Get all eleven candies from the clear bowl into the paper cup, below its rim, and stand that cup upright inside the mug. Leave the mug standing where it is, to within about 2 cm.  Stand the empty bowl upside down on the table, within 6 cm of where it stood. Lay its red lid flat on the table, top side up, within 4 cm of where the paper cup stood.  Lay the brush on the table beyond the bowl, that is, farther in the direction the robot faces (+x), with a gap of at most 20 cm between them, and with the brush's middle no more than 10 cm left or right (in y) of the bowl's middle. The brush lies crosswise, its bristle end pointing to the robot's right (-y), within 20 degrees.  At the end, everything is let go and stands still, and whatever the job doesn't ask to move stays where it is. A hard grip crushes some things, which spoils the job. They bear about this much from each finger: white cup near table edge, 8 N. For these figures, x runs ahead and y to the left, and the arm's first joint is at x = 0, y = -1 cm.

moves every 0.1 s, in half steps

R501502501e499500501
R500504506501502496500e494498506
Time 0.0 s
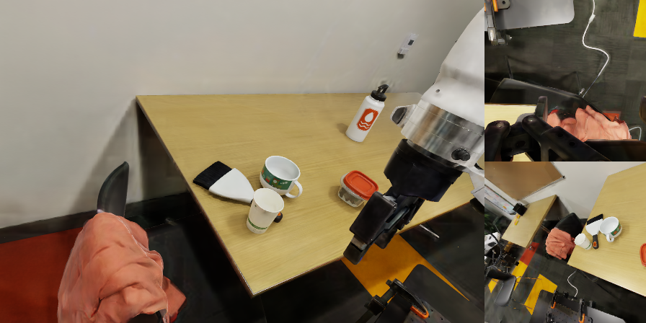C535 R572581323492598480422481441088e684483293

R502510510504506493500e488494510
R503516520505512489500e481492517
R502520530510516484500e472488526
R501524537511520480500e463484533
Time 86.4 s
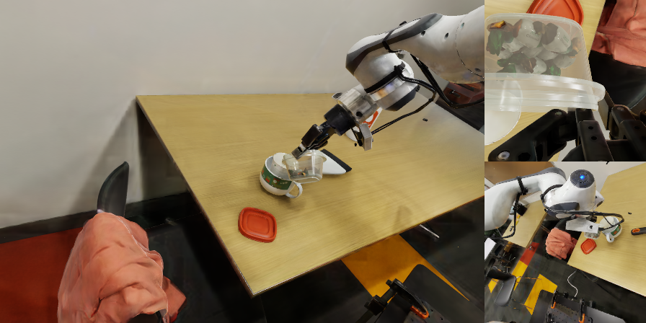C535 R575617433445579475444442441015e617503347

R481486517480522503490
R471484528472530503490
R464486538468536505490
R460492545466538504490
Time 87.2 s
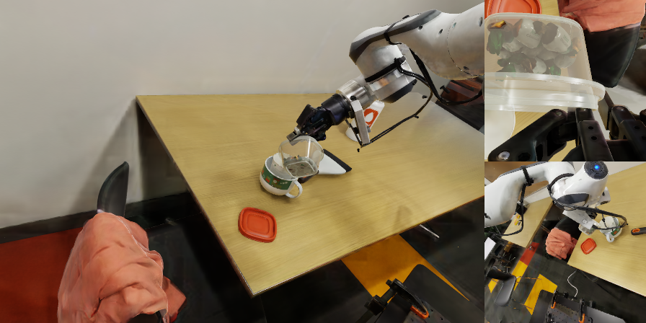C535 R570610440434569470433428480015e618508355

R476518549468528502490
R476518549468526505490
R478518546470524505490
R480520541472520506490
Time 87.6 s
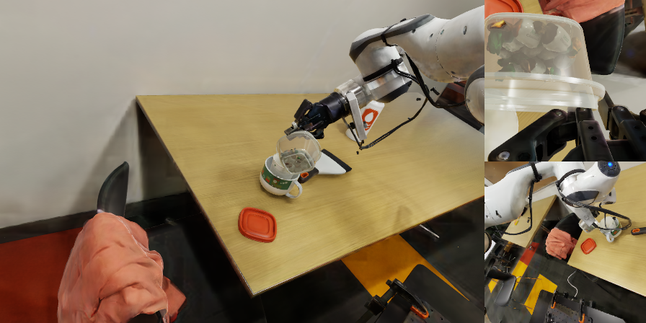C535 R568610446430564468433426500015e619512360

R482520536476518505490
R481520532479514505490
R484520526485512505490
R482520522487508505490
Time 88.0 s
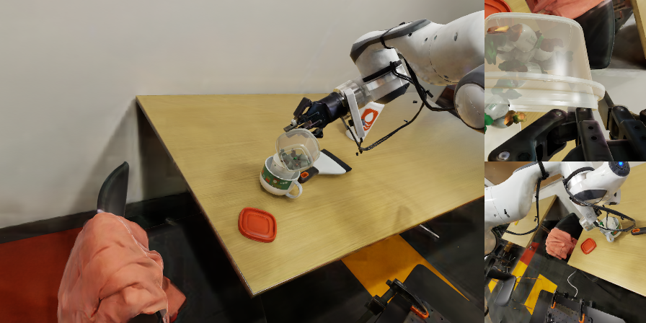C535 R568610449427560467434426511015e620516364

R483520517490506504490
R483520515492506506490
R486520514492506506490
R486520514492506506490
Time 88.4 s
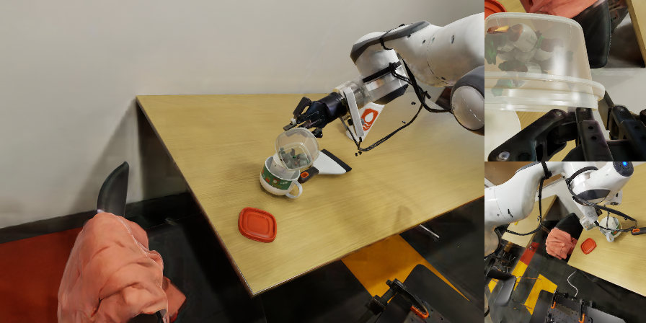C535 R568610450426558466435425514015e621517366

R486520514493506504490
R486520514493506504490
R485520513493506504490
R485520513493506504490
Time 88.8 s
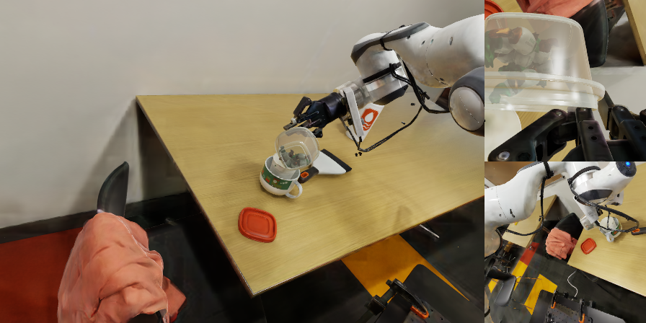C535 R568610451425557466436425517015e621518367

R486520512492504506490
R486522512492504506490
R488522513492506506490
R486522514493506504490
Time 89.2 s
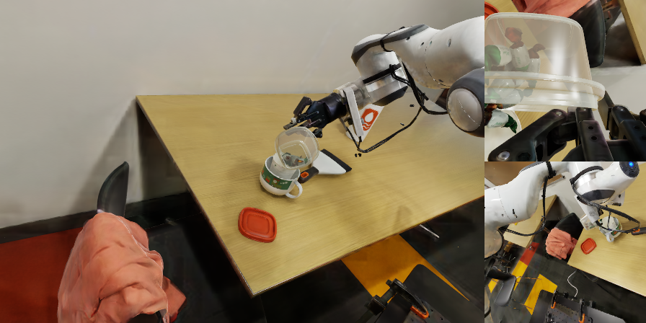C535 R568610451424555466437425520015e622519368

R486522514493506504490
R485520513493506504490
R486520512492506503490
R486522512492504503490
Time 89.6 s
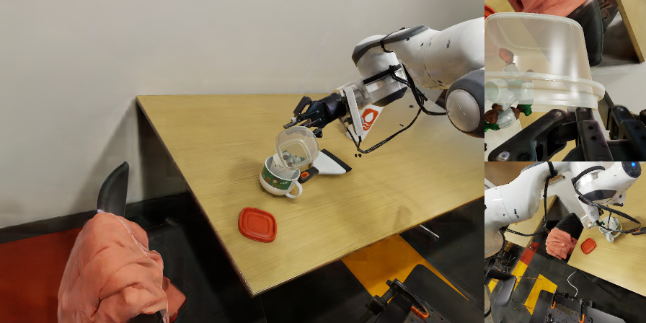C535 R568610452423554465437425523015e622520369

R488522513492504506490
R486524514492504506490
R488524513492506506490
R488524513493506504490
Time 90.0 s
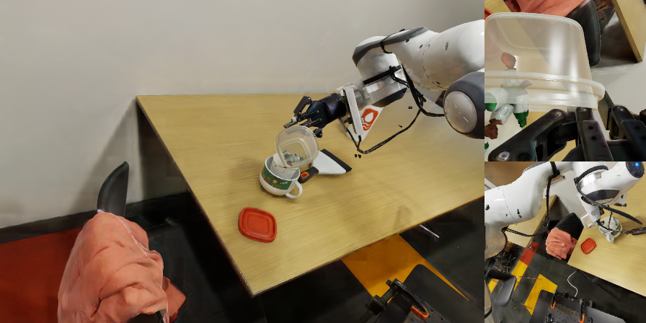C535 R569610453422552465438425525015e623521370

R486524512493506504490
R486522512493506504490
R486522512492506506490
R486522512492504506490
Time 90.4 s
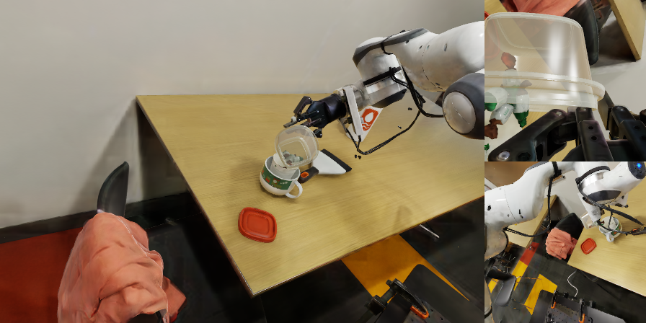C535 R569610454421551465439425528015e623522371

R488524513492504506490
R488524513493506504490
R488524513492506503490
R486524512490506504490
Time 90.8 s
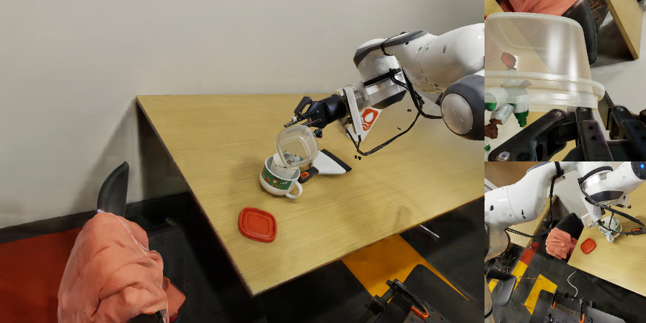C535 R569610454421549464440426530015e624523372

R486522512492504506490
R488524513492504506490
R488524513492504506490
R488524513492506506490
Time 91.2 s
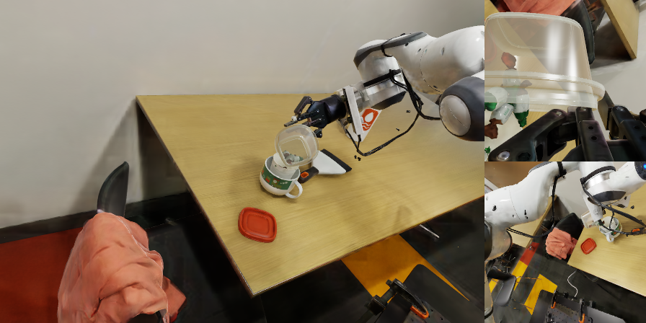C535 R569610455420548464441426533015e625524373

R486524512492506506490
R486524512492504506490
R488524510490504504490
R488524513490504504490
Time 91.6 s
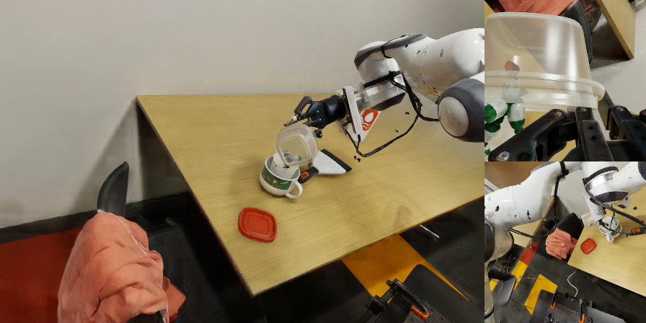C535 R569610456419546463442426535015e625525374

R488526513492504506490
R488526513492506506490
R488526510492506506490
R488526510492504506490
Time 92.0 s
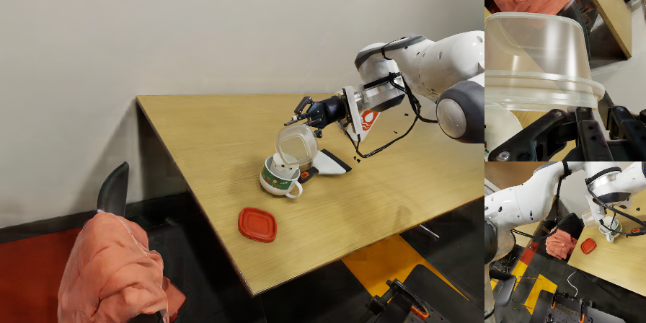C535 R569610456418544463444427538015e626526375

R488526510492504506490
R489526512490504504490
R489526512489506506490
R488526513489506506490
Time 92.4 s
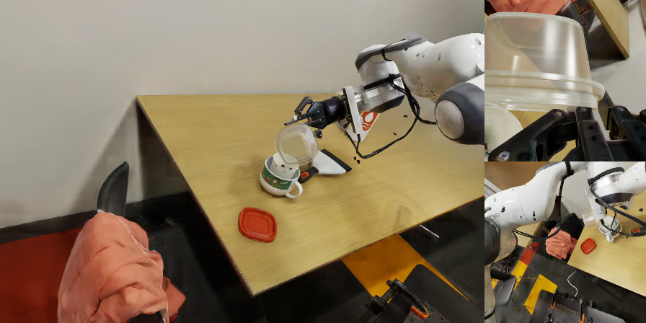C535 R570610457417542463445427541015e627528376

R488526513490506507490
R488528513487504507490
R489528514486504509490
R492530517483506509490
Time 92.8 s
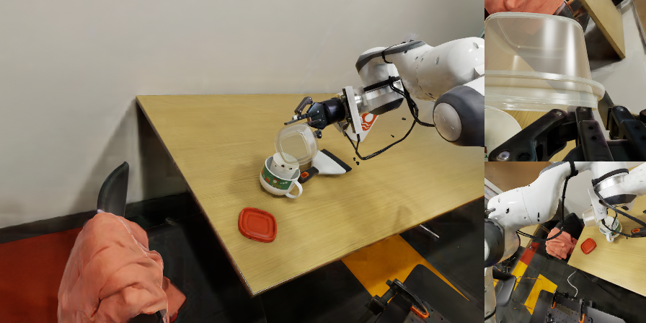C535 R570610458416539462447428545015e628530378

R493532519483506509490
R493532519482506510490
R492532520482506510490
R492532520482506510490
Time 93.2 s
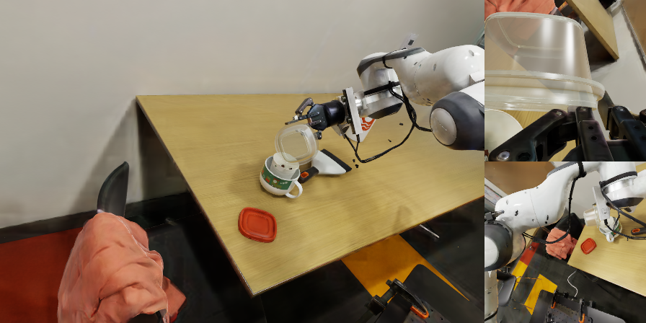C535 R571611460414533461450430551015e631534381

R492532520482506510490
R492532520480506512490
R490530516482504510490
R489530514485504507490
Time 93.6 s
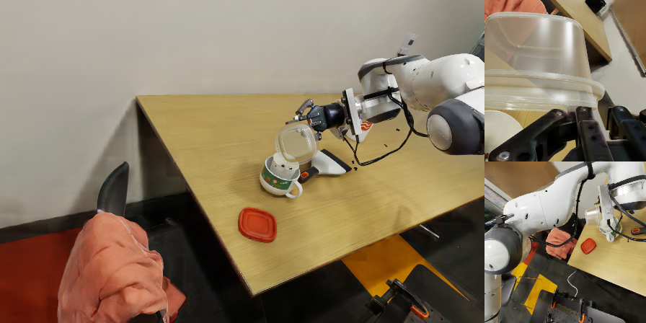C535 R572612462412527461454432557015e633538384

R488530510489502506490
R487528507492502506490
R485526505493502504490
R486526503494502503490
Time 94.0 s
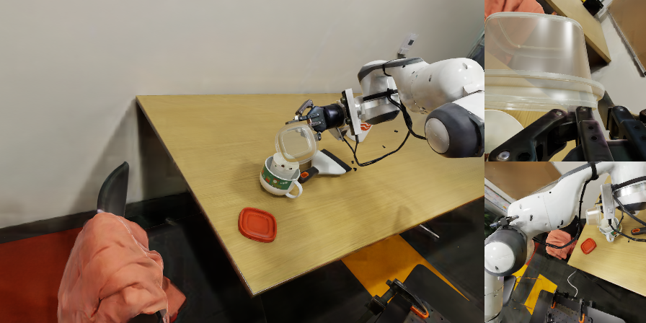C535 R572612463412526460454433558015e634540385

R486526503496502504490
R486526503496502504490
R490524502496502504490
R494520500
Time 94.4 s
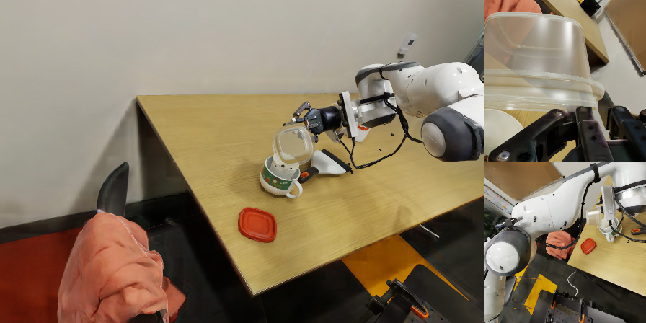C535 R570615463411524461456433560015e634543385

R497510500
R500498503
R502492504
R501492501
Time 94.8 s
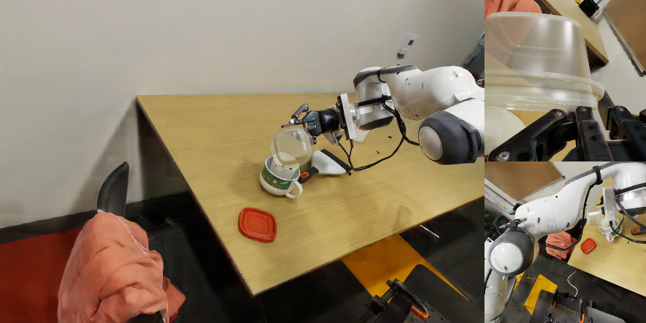C535 R570616463411523461456433560015e634544386

R503494500
hold
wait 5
R514494500496504499490
R527488501493508499490
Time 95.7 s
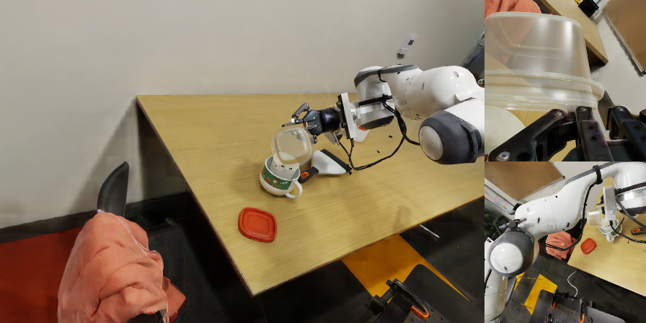C535 R570615464411523461456434561015e635544386

R552480506489514497490
R574472507484520499490
R588470509482524499490
R594472509479526499490
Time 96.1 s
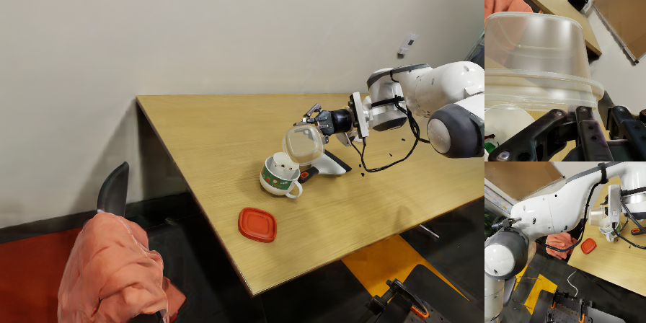C535 R581612466408521467461439569015e638540386

R594478509479526499490
R592484508479526499490
R589492508479526499490
R588498509479526499490
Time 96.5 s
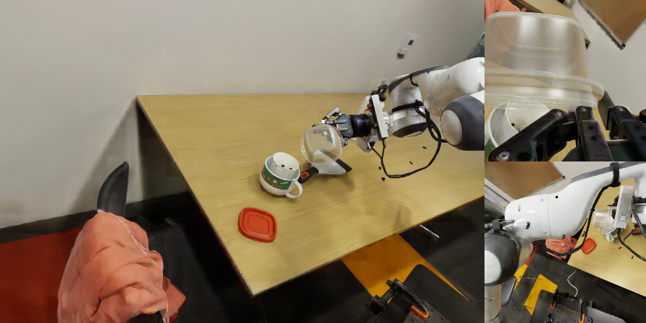C535 R595611468405520476469447579015e642535386

R585504509479526499490
R584508511479528499490
R580516512479528499490
R578522511479528499490
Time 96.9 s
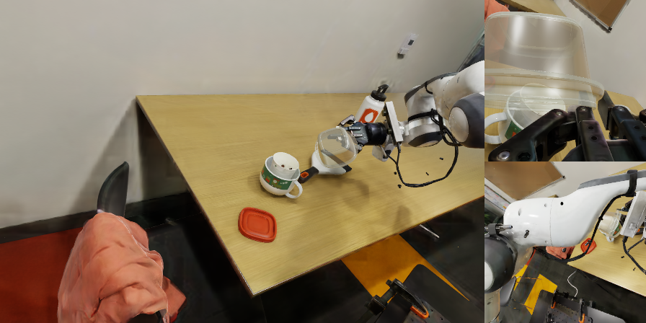C535 R609613469403519486479457588015e646534386

R575530514479528499490
R574536515479528499490
R573546517480528498490
R571558518480528498490
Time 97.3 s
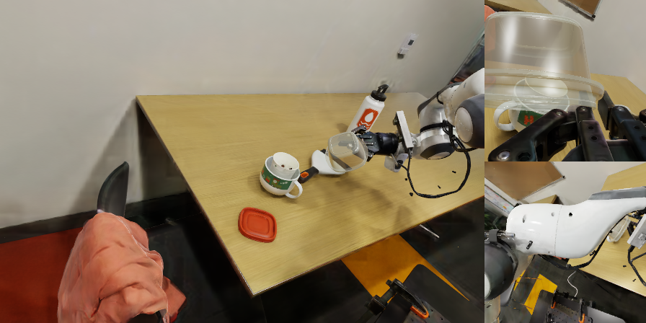C535 R620617470402517496490467594014e650534387

R568570521482526496490
R566578521480526495490
R566582521480526495490
R566584521479526496490
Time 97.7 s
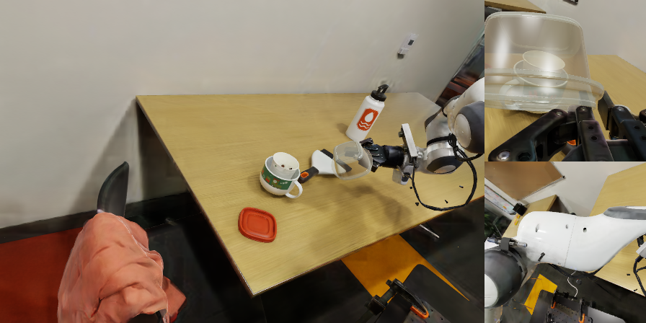C535 R630627472402518506501477597014e654538389

R567582523479528496490
R567582523479528496490
R567582523482528496490
R567580523482526496490
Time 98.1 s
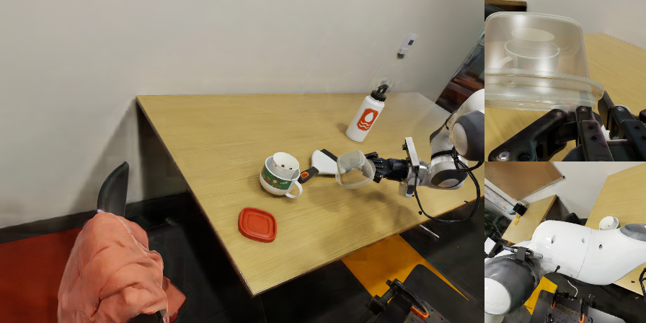C535 R641637473403521516513487598014e657543390

R567580523480526498490
R563578524480524498490
R547562523486518497490
R537558522490514496490
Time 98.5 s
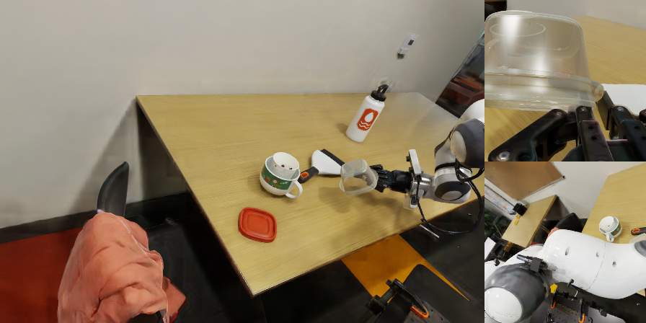C535 R649646474406523524524496597014e661547391

R529554522493512496490
R523552522493510496490
R522550521494508497490
R517542519496506496490
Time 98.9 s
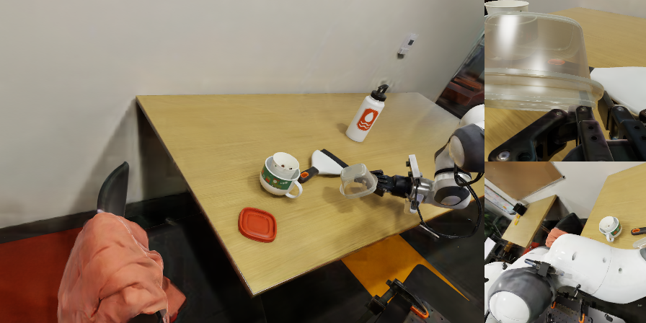C535 R652651475407524527528500596014e662550392

R513538518497506497490
R509536517
R506536517
R506538517
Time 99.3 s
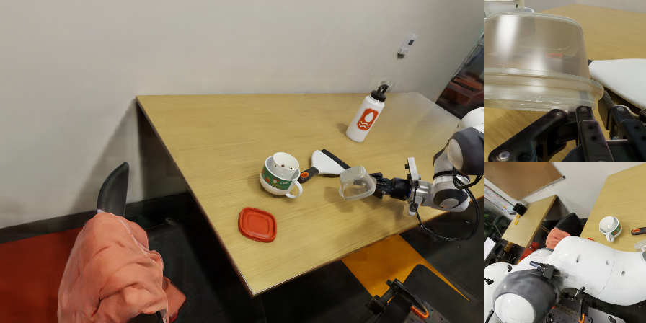C535 R653654475407525528529501596014e663552392

R506538517
R506536517
R506530517
R506524517
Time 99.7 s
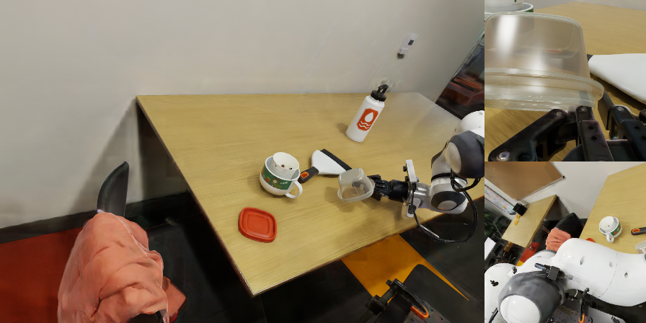C535 R653656475407525528529501596014e663554392

R506520517
R506518514
R505516513
R503512506
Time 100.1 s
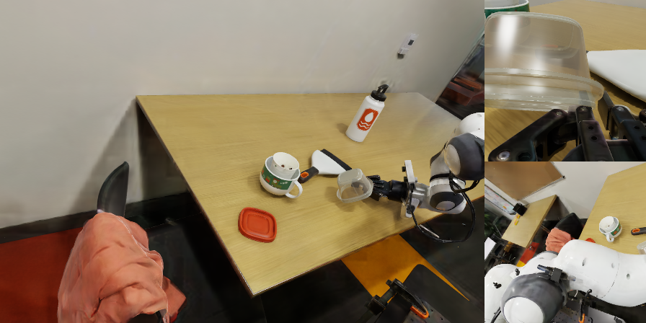C535 R654658477408526529530501595014e664555392

R502508504
hold
hold
hold
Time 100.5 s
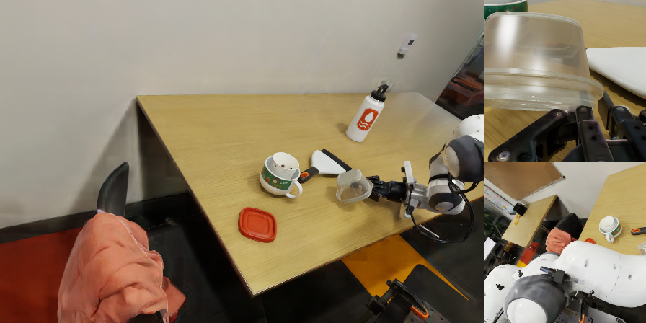C535 R654659477408526529530501595014e664556392

hold
hold
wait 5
R500498497500500500523
R500498497500500500523
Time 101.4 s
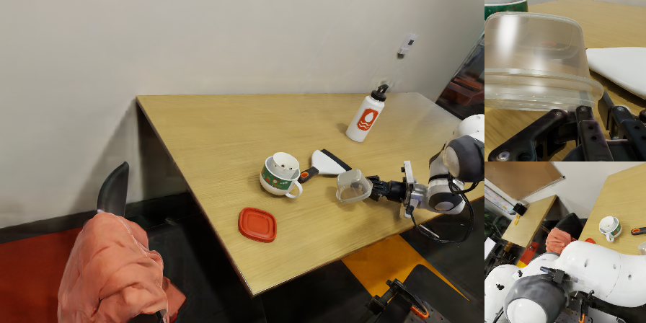C535 R654659477408526529530501595019e664556392

R500498497500500500522
R500498497500500500512
hold
hold
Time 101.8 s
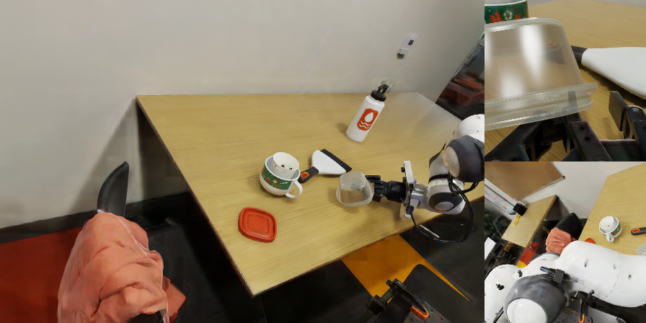C535 R654659477408526529530501595036e664556392

hold
hold
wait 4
R506500497500500497500
R513502495498500493500
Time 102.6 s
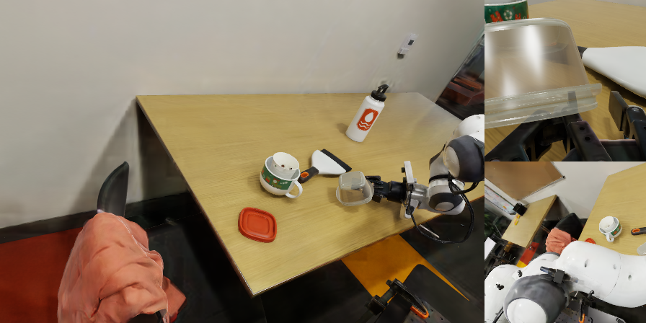C535 R654659477408526529531501595036e664556392

R524508492498498487500
R534514488495498482500
R538522484494498478500
R538526481492496476500
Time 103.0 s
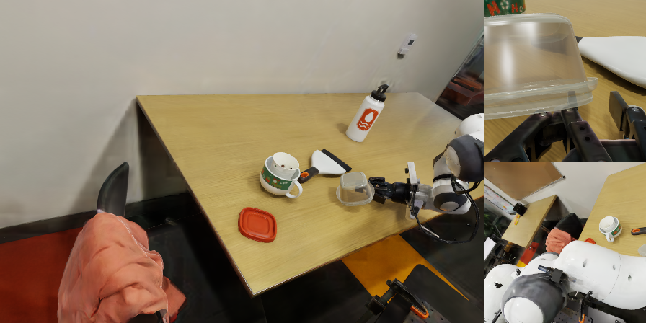C535 R659661477410532530532500595036e664555392

R535526478492496476500
R533524479492496479500
R536520479494496480500
R538518478494494483500
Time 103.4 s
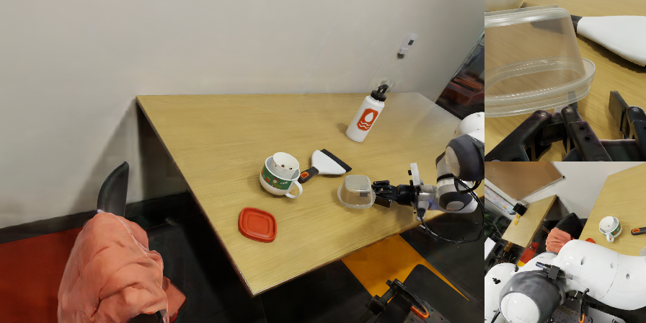C535 R665663475413539530532500595036e664555392

R541512478495494487500
R542510479497494489500
R546502478498496490500
R550494476497494492500
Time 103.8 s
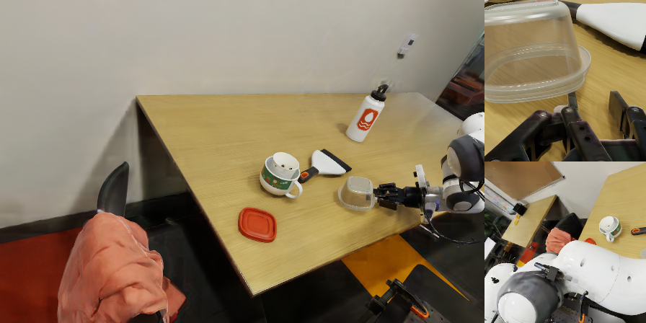C535 R671664473415544529533501595036e664554392

R559476473498494490500
R563458472497494489500
R555452475497494492500
R545452476498494493500
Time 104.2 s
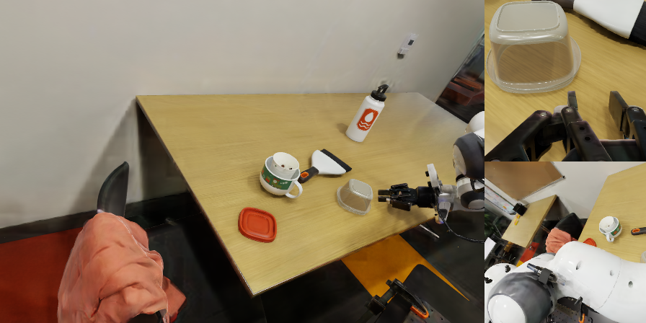C535 R681660470417549528533500594036e666551392

R524468481498494496500
R508482483499494499500
R497492486499492499500
R495498487500492500500
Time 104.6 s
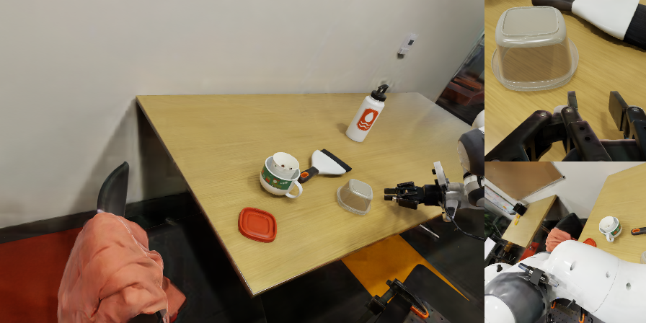C535 R683657469418550529533500594036e667549391

R494498489500492500500
R494498489500492500500
R497498492500494500500
R498498496
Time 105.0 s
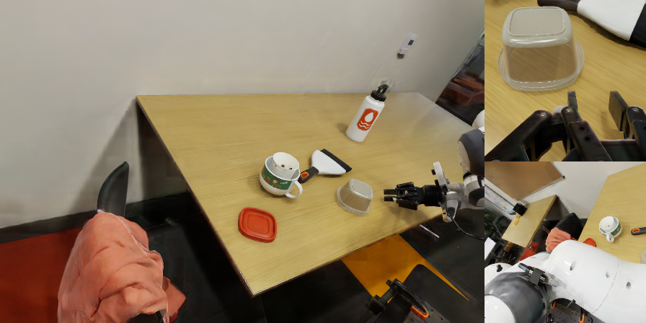C535 R682657468417549527531501595036e667549391

hold
hold
hold
hold
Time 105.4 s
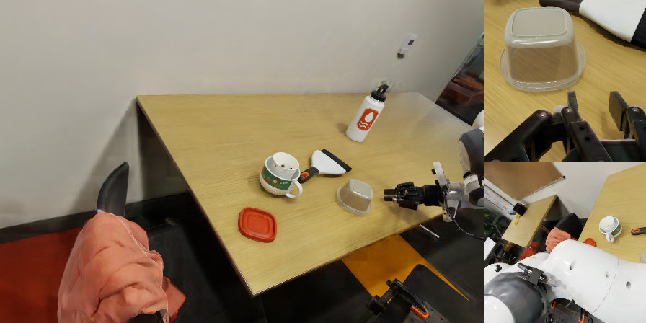C535 R682657468417549526530500595036e667548391

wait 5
R501490501
R501480501
R501458501
R500440500
R497440500
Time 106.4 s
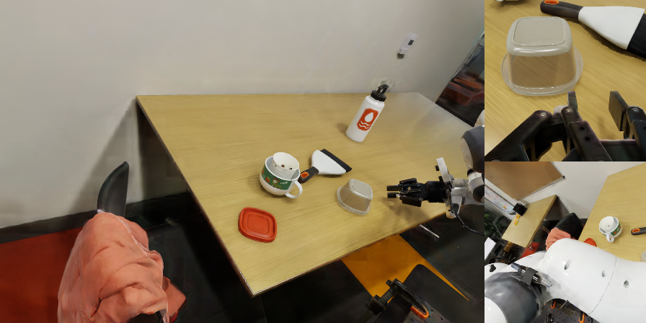C535 R683652469417549525529499596036e667546391

R494446497
R491466495496504499500
R488484492494504500500
R488496492494504500500
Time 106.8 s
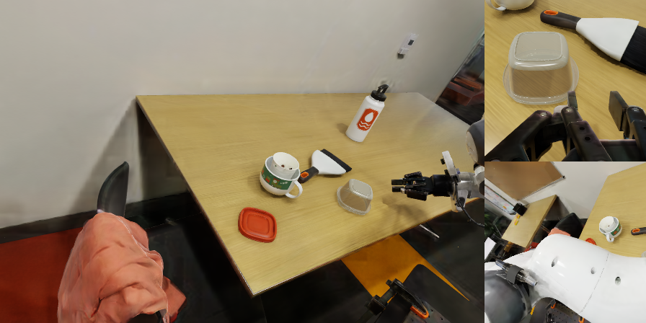C535 R684646469417549525528498596036e666542390

R488500492494504500500
R491500492494506500500
R490500493494504500500
R493498496494504500500
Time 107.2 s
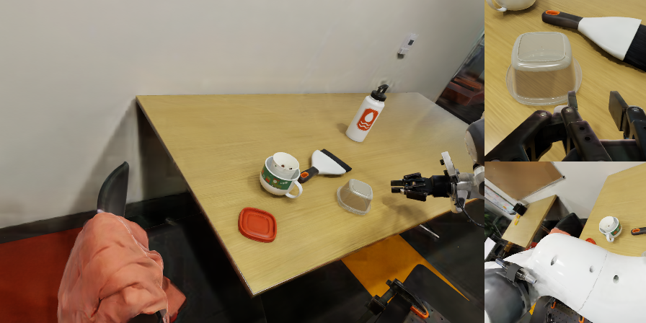C535 R683646468417549525529500596036e666542390

R496498499
hold
hold
R503500503
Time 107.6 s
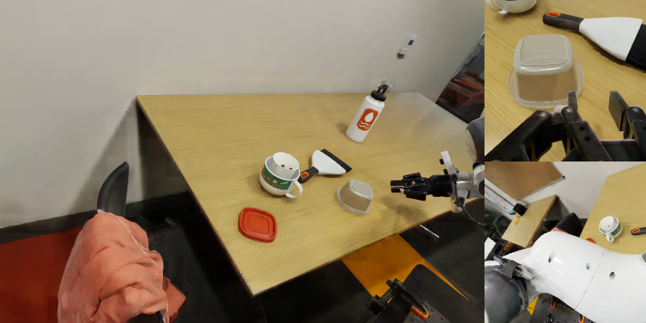C535 R682646468417550525529501596036e665541390

R503502503
R502502504
R502502504
R502502504
R502502504
hold
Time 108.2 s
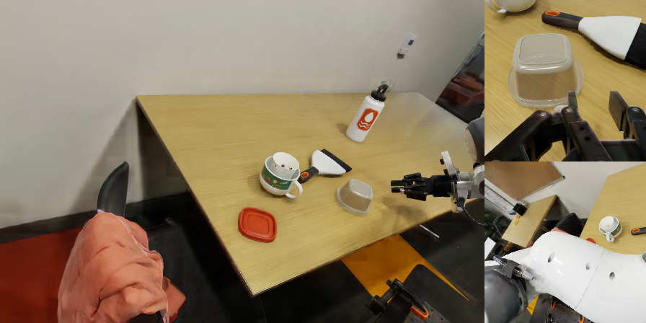C535 R683646468417550525530501595036e665541390

hold
hold
hold
hold
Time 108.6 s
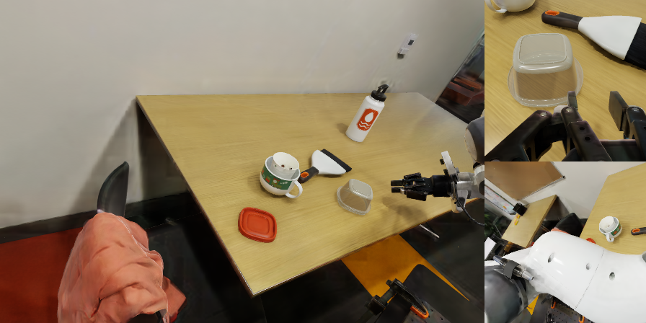C535 R683646468417550525530501595036e665541390

hold
hold
hold
hold
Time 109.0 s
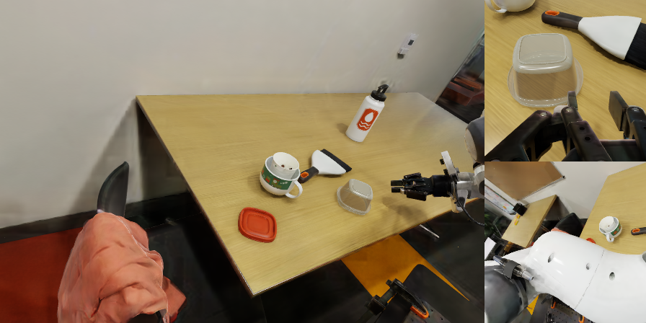C535 R683646468417550525530501595036e665541390

hold
hold
hold
